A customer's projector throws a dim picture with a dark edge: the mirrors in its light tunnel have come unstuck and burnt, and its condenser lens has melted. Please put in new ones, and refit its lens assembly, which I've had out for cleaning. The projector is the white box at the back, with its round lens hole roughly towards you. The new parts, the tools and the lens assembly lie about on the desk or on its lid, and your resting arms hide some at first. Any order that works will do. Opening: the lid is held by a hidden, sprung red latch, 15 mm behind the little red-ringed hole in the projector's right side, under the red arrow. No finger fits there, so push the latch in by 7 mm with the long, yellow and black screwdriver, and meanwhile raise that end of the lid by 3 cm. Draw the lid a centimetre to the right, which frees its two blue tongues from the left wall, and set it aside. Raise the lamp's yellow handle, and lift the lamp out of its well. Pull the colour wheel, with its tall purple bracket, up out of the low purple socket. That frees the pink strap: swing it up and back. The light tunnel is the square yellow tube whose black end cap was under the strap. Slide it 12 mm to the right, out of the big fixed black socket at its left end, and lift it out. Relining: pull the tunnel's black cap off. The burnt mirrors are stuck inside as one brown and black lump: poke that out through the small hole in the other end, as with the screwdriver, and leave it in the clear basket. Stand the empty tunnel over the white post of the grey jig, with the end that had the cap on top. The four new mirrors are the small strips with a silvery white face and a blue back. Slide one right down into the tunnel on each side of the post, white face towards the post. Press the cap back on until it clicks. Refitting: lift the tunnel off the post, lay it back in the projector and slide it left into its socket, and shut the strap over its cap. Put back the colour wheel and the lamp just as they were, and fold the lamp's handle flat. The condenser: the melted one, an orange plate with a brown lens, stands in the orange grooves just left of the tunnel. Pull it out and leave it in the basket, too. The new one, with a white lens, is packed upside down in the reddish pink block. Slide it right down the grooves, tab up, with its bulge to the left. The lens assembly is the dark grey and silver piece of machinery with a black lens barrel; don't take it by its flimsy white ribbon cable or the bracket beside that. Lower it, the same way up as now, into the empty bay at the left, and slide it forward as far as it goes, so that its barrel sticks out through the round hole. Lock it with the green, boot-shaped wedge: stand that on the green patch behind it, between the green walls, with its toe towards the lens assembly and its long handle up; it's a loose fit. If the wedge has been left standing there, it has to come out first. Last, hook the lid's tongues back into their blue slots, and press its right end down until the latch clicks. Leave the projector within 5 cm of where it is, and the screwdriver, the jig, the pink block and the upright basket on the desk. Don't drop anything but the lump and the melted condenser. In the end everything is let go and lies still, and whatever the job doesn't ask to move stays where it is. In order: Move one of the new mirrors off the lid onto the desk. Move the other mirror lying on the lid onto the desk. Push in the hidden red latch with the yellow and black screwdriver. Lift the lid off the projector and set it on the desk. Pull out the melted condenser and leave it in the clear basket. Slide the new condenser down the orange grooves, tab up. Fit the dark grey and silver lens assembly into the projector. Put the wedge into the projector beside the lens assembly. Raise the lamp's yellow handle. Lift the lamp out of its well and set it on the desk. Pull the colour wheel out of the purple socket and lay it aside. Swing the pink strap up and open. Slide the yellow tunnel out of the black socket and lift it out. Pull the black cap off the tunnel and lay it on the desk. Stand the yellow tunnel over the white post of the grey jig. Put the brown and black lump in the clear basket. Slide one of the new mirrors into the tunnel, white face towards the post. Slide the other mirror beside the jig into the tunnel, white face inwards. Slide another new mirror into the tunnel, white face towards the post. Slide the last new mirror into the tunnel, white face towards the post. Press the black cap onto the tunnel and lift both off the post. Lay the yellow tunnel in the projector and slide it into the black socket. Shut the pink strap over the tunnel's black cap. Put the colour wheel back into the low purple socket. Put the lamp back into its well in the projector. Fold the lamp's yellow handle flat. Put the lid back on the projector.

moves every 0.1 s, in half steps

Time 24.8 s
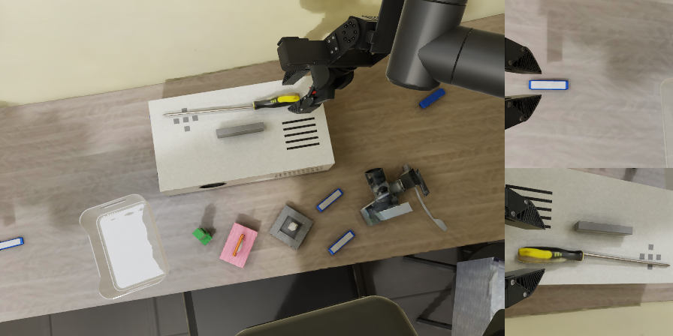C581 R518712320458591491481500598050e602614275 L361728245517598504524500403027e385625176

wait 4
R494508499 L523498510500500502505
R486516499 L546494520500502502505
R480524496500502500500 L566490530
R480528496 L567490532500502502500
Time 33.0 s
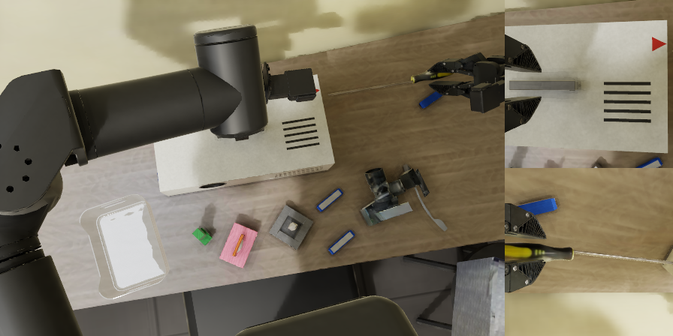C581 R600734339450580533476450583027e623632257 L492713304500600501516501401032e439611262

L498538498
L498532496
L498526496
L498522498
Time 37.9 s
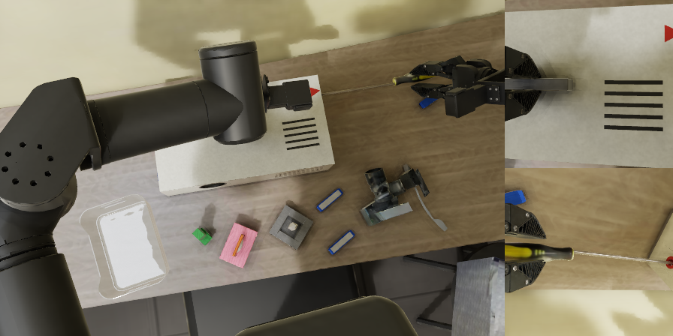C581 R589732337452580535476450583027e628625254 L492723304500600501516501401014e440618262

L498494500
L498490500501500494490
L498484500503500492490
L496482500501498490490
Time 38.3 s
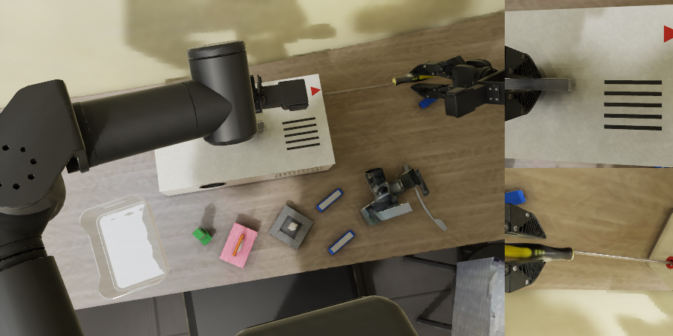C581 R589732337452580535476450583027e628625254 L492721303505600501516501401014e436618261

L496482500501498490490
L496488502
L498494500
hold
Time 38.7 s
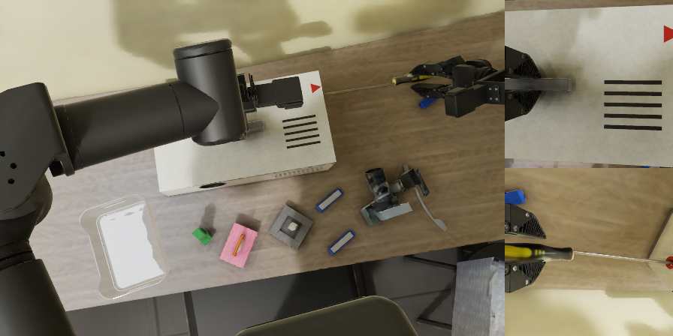C581 R589732337452580535476450583027e628625254 L491720303508600502516500401014e433617260

hold
L498496502
L498496502
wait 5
R514500501 L504500502
R530500505 L510500503
R553502509 L516496503
R567504510 L524490504
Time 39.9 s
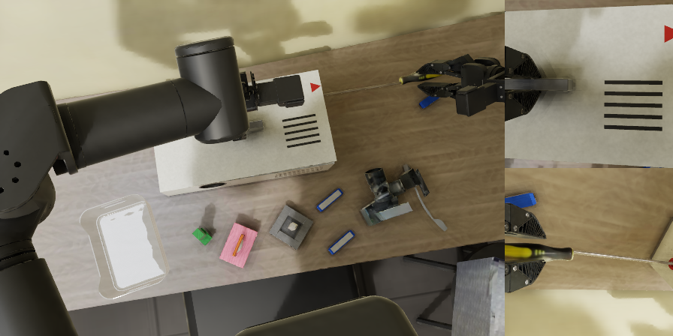C581 R594731338450580534476449583027e628626254 L492719304507600501517500401014e434617261

R577498491497510486490 L522468502
R573490469494516475490 L516450501502502500490
R538478475497512486490 L512458505
R528474478497514490490 L492458501500502502490
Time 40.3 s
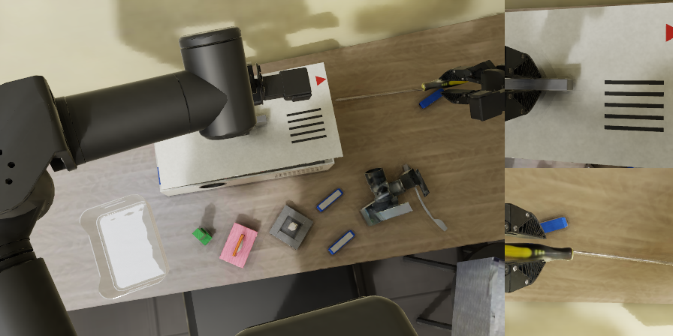C581 R606730333463587534476456587027e634621246 L493712304506600501517500401014e434613261

R539482463493520483490 L472450493
R538482461493520485490 L466448501502502502490
R529484465493520493490 L454468502
R537488463490522495490 L442482497
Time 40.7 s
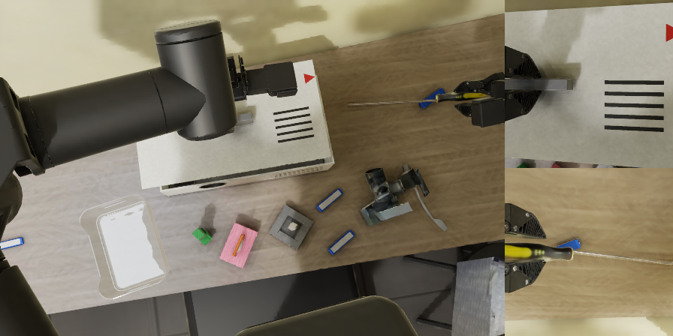C581 R613728324476592531485464592027e640619234 L484704303505600501516500401014e429606258

R544492458488524495490 L430488496
R526492478494514497490 L462492497
R526498476492512501490 L462494497
R537504465488518503490 L448496495500502500490
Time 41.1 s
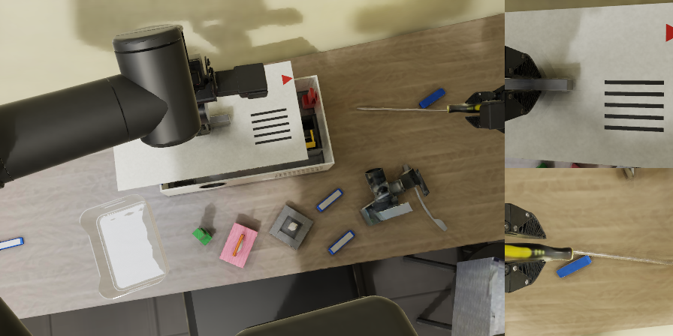C581 R618728317479594526494472596027e642620227 L473703302505600501516500401014e420603253

R548508454486522505490 L428496497
R529502472492514503490 L462496497
R530506477491510507490 L462498497
R535512467487512513490 L448500495
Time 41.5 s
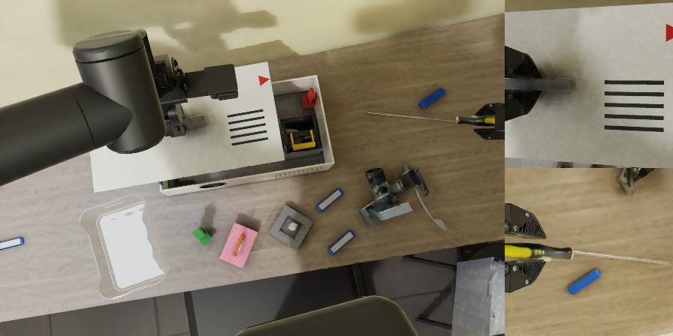C581 R621728311476595521502479598027e643621223 L464703301504600501516500401014e414602248

R552522455481514512490 L428502495
R537518467487510507490 L460500496
R535520471489506509490 L460500496
R534524463486504517490 L448502495
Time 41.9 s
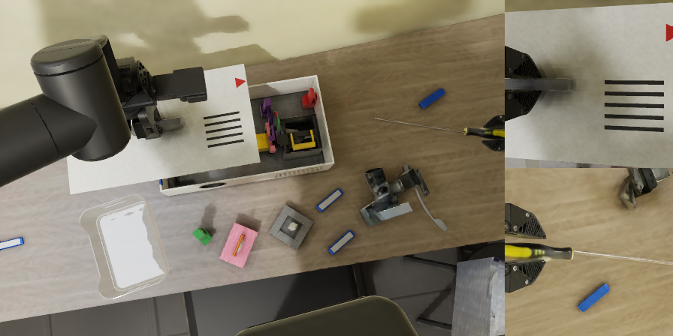C581 R627732304466593513510490599027e643621225 L450703300504600501516500401014e407601242

R553534451483504514490 L428504495500500502490
R539526465488502505490 L462502497
R530534477492502501490 L462504499
R518540484493502505490 L446506497
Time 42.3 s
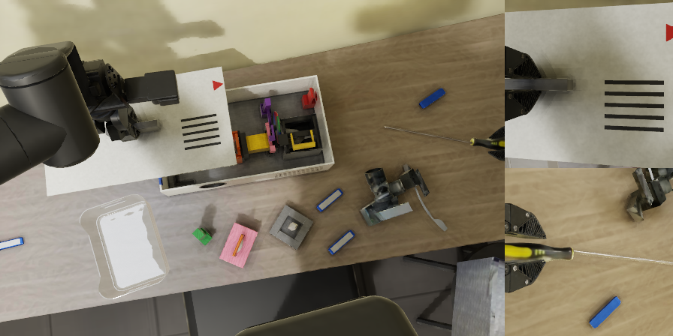C581 R631736299458591508511497599027e640622233 L439704299503600500516500401014e402601236

R526554474490500503490 L426508495
R524540476492500499490 L460504498
R520530482494500495490 L460506498
R513522493 L448510497
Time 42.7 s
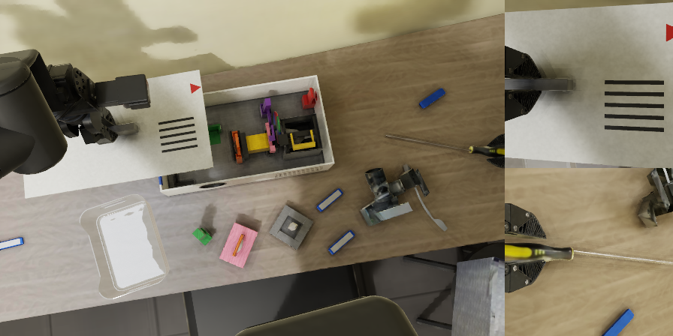C581 R633742296457590504510500599027e637626240 L430705299504600500516500401014e398601231

R510524497 L428514495
R511516495 L460506498
R511508495 L460508500
R510502501 L448512499
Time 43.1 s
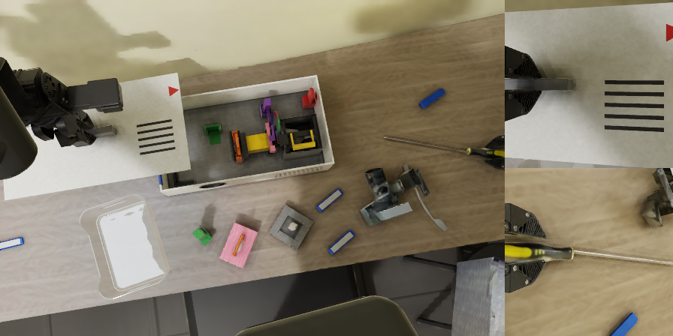C581 R634745296457590504510501600027e635629242 L417708298503600501516500401014e394603226

R510502501 L428520495
R508500501 L460512496
R508500499 L462514499500502502490
R508500501 L452522498
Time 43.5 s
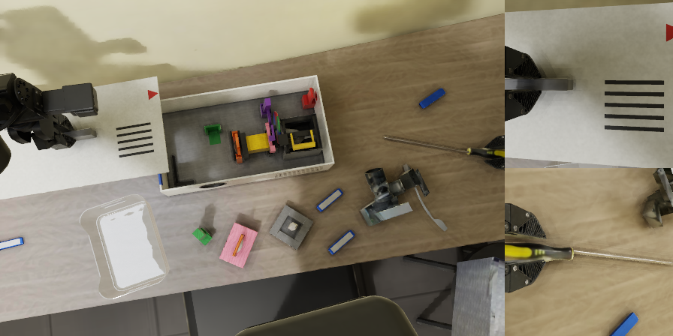C581 R634745296457590504510501600027e635629242 L406711297503600501516500401014e392605223

R508502501 L432528494
R508502501 L460520494
R508502501 L464524497
R508500501 L458534498
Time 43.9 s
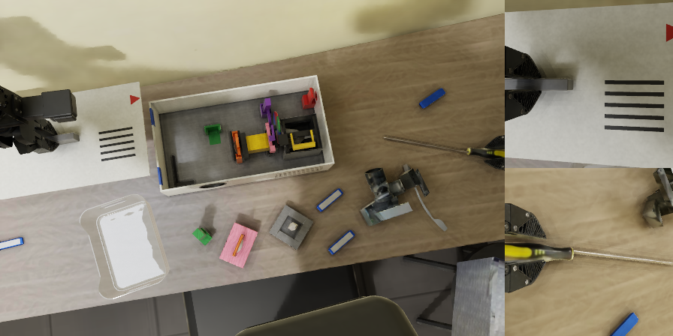C581 R634745296457590504510501599027e635629242 L396716296503600501516500401014e391608222

R508500501 L440544497
R508500501 L450554495
R506500501 L462560497
R506500499 L474560498
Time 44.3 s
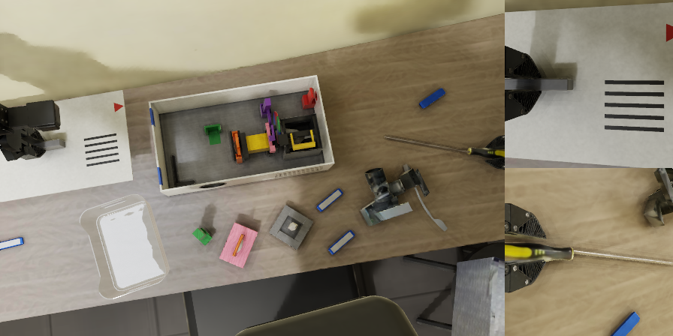C581 R634745296458590504510501599027e635629242 L386726295502600501516500401014e392613223

R504500498 L486540501
R504500500 L498534502
R504500500 L504532504
R506500501 L506532503
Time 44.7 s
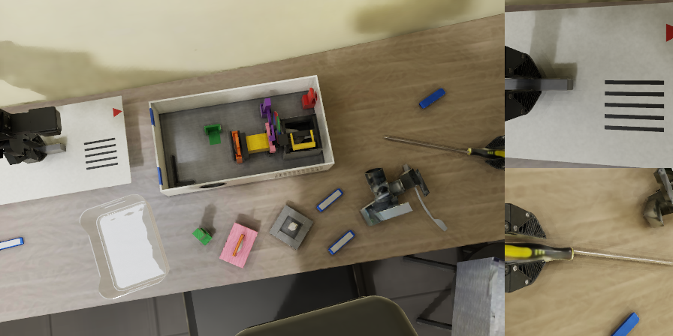C581 R634745296457590504510501599027e635629242 L384734294502600500516500401014e393618226

R506500501 L506526505
R506502501 L508522505
R506502501 L508516505
R504500500 L508514505
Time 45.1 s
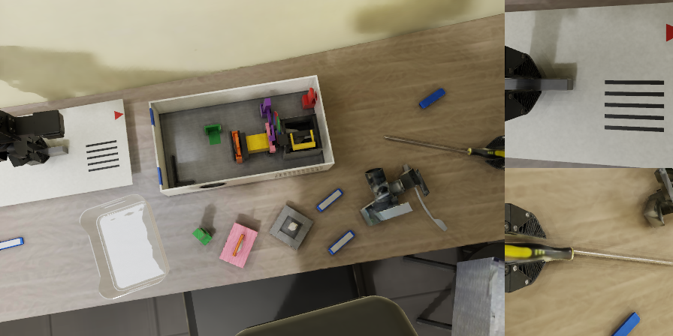C581 R634745296458590504510501599027e635629242 L383737294502600500516500401014e394620228

R504500500 L509514507
R504500500 L510514505
R506500501 L510514505
R506500501 L510508505
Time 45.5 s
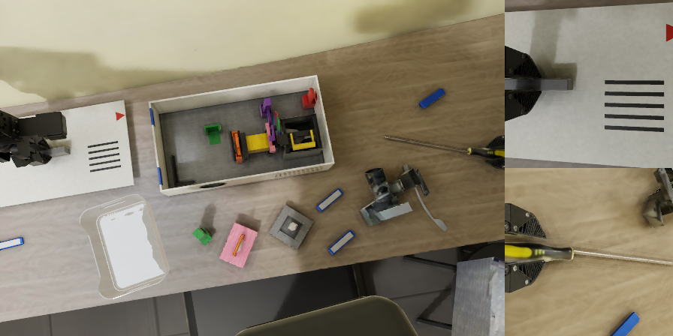C581 R634745296458590504510501599027e635629242 L383740294502600500516500401014e395621229

R506500501 L510504505
R506500499 L510502505
R504500498 L510502505
L510502505
L510500505
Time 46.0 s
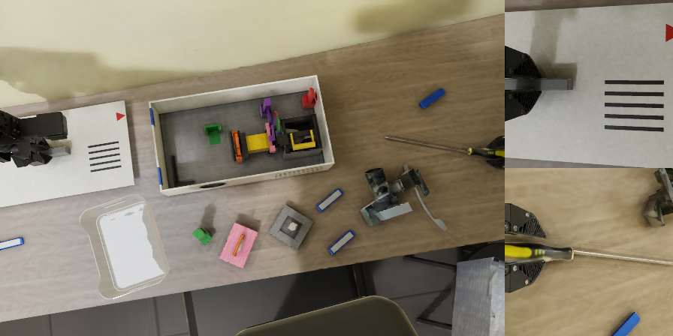C581 R634745296458591504510501599027e635629242 L383740295502600500516500401014e395622229

L508500505
R504502500 L506500505
L506500503
L504500502
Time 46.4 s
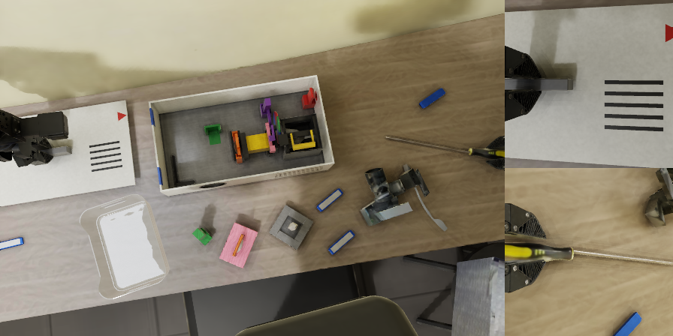C581 R635745296458591504511501599027e635629242 L384740295502600500516500401014e395622229

L504500502
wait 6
R500498500500500500521 L502500500500500500519
R500498500500500500521 L502500500500500500519
R500500500500500500518 L500500500500500500516
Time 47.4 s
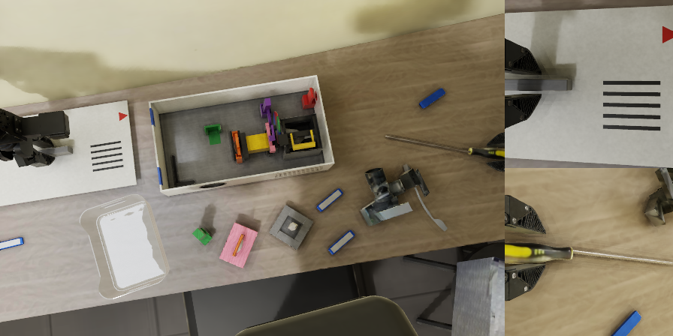C581 R635745296458591504511500599039e635629242 L385740295503600501516500401025e395622229

R500502498500500500508 L498500498500500502507
hold
L496500498
L492500495
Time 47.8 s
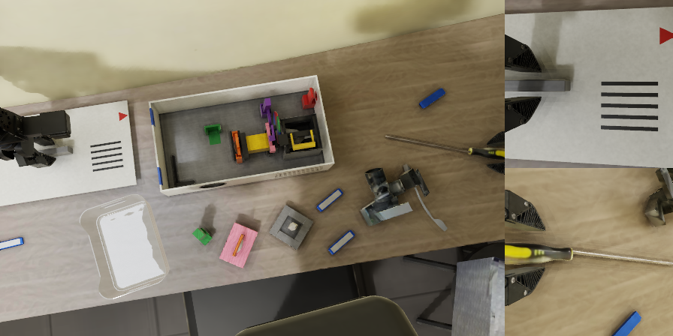C581 R635745296458591504511500599046e635629242 L385740296502600501515501401032e395621229

L492500495
R506488499 L494484495
R510476499 L494468495
R516460501 L492440497
R516450501 L492422497
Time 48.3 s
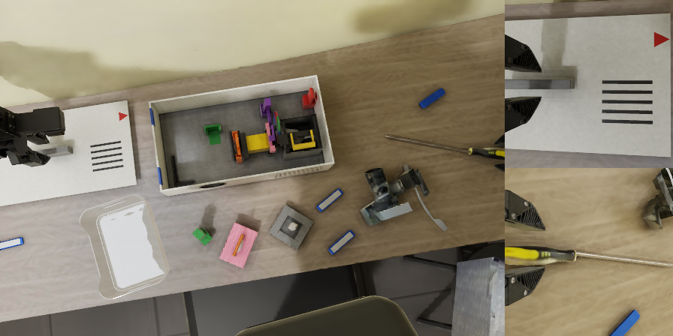C581 R637740295458591503510501599046e637626238 L385732295502600500515500401032e393617226

R514440503 L520432502500498496500
R509434507 L548452500501500494500
R505440512 L553468497501500494500
R499466514 L556482499501500494500
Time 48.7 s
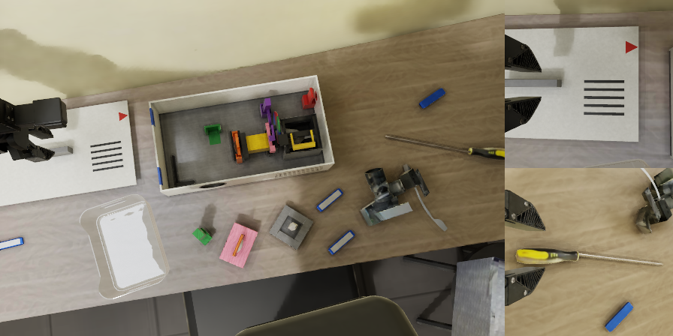C581 R640729295458591504511501599046e641622230 L394723296506600501516500401032e391612223

R495488510 L564492500501500492500
L572496499501500492500
L544498498
L546498500500500496500
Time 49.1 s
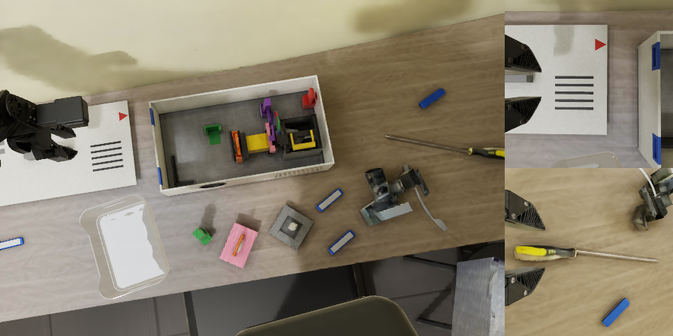C581 R639729296458591504511500599046e642622230 L406722296511599502516500401032e392611223

L558498499501500494500
L574498499501502492500
L544500498
L544500498501500494500
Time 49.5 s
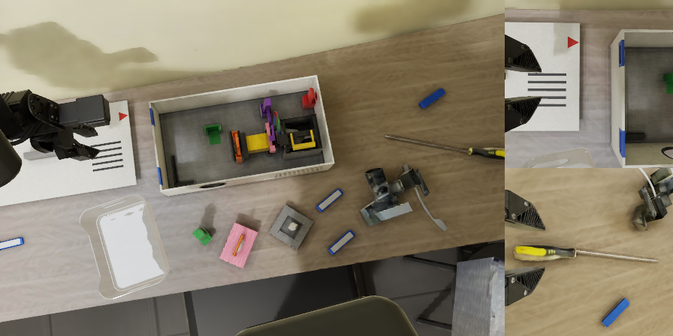C581 R639729296458591504511500599046e642622229 L417721296516599503516500401032e392610224

L558500497501498494500
L575498497501500492500
L547500496
L545500496500502496500
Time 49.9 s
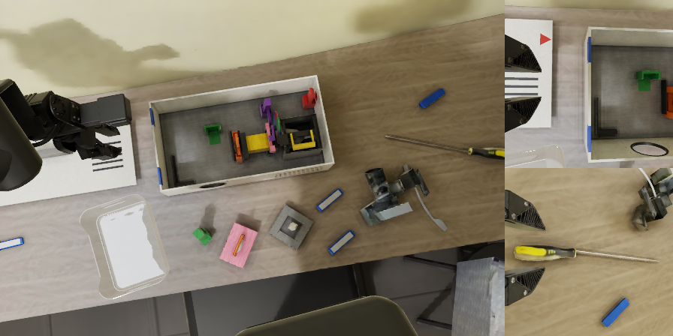C581 R639729296458591504511500599046e642622229 L429720296520598504516501401032e393610226

L558500497499500494500
L574498499499502492500
L542502498
L545502496500500496500
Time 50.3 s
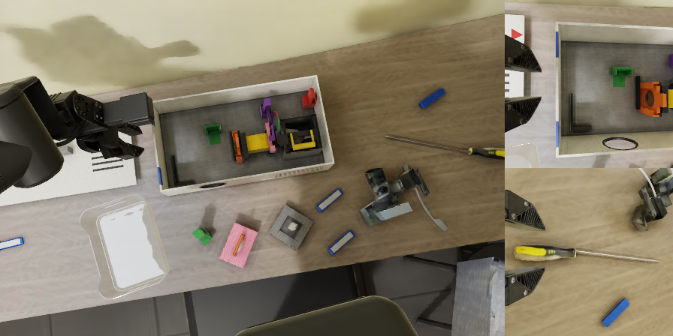C581 R639729296458591504511500599046e642622229 L440720297525597504516500401032e395611230

L558500497501498494500
L575498497501502492500
L544500498
L545502496500500496500
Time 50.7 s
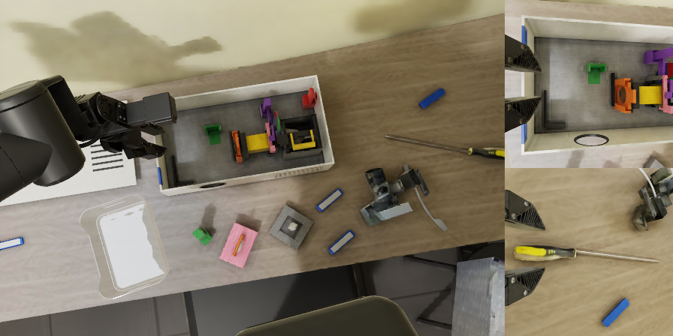C581 R639729296458591504511500599046e642622229 L452719297529596505516501401032e398611233

L558500497501498494500
L575500497499502492500
L544500498
L542502498500500496500
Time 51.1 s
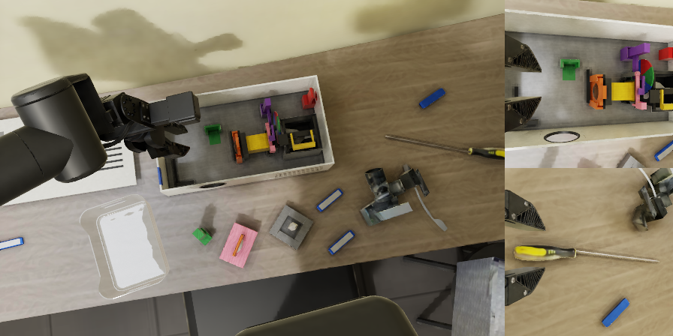C581 R639729296458591504511500599046e642622229 L464719297534594506516500401032e400613237

L556500499501498494500
L569500494501500492500
L545502496
L535502495498502496500
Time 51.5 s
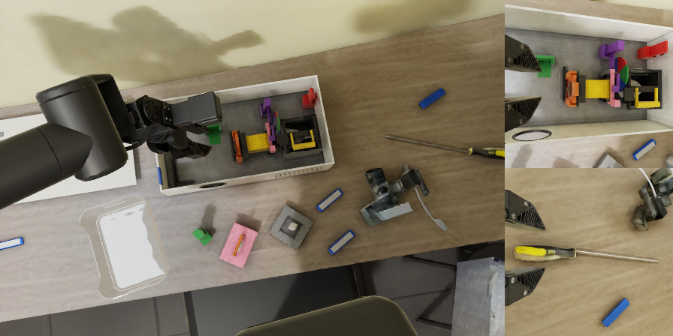C581 R639729296458591504511500599046e642622229 L475718297538592507516500401032e403614240

L534502499
L532502499500500498500
L524502498500500498500
L518502496
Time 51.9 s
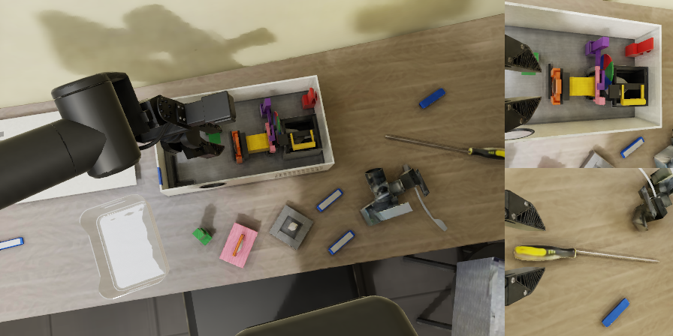C581 R639729296458591504511500599046e642622229 L481718297540591507516500401032e405615243

L516502497500500498500
L512502499
L512502497
L512502497
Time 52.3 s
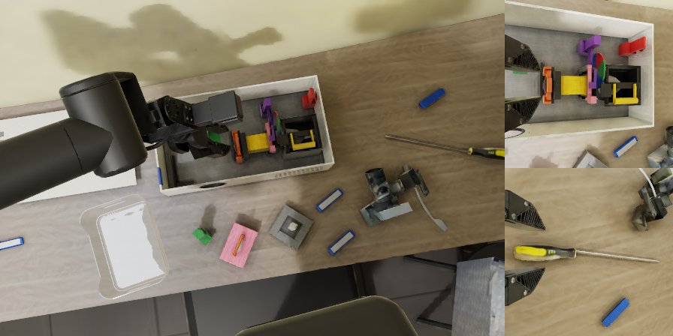C581 R639729296458591504511500599046e642622229 L485718298541591507516500401032e407616244

L510502497498500498500
L506504499
L500504498
L498502498
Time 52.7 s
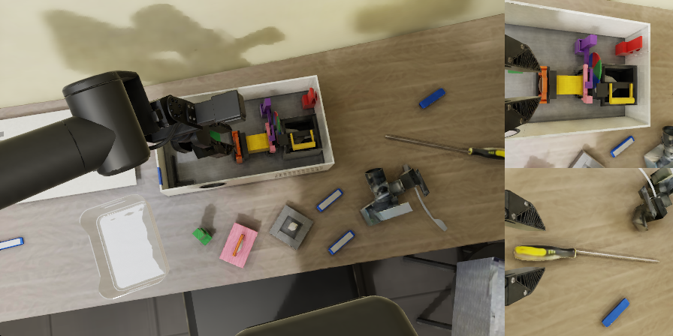C581 R639729296458591504511500599046e642622229 L486718298542590507516500401032e407616244

L498502496
L498502496
L498502498
L498502498
L498502498
L496504498
L496504498
L496504498
L496504498
L496504498
L496502498
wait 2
R479492492500494500480 L502510500
R455486486500488500480 L506520503
R433476490502486504485 L510528503
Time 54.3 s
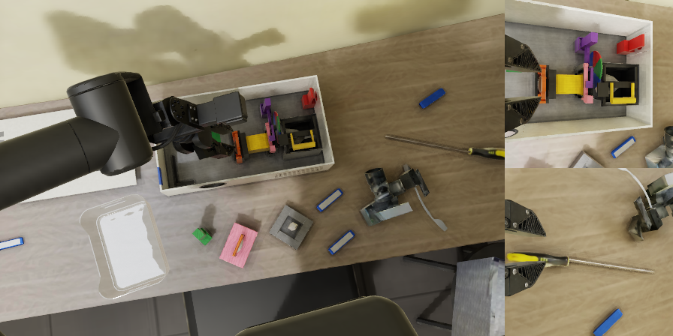C581 R634728293458591501505502600030e643621225 L487720298542591506516499401032e408618245

R427474489502484504494 L512530501
R427474485502484502500 L512530501
R454482494502490502500 L508518501
R454484494502490502500 L506516501
